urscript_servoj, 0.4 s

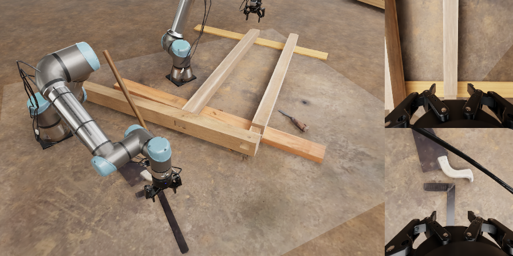R joints 97 -49 74 -114 -91 20, 705 -206 59, -2 -1 -100, 22 97 -1, 88. L joints 169 -66 80 -105 -90 -35, -10 1099 202, 0 2 -100, -91 -41 -1, 87. Camera 1220 -475 1023, -55 45 -71, 63 78 0
servoj([1.6990, -0.8592, 1.2981, -1.9920, -1.5840, 0.3531]) # right
rq_move(0) # right
servoj([2.9553, -1.1447, 1.3876, -1.8356, -1.5714, -0.6032]) # left
rq_move(1) # left

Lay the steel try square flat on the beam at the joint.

servoj([1.6985, -0.8579, 1.2994, -1.9903, -1.5852, 0.3538]) # right
servoj([2.9551, -1.1447, 1.3868, -1.8342, -1.5710, -0.6038]) # left
rq_move(0) # left
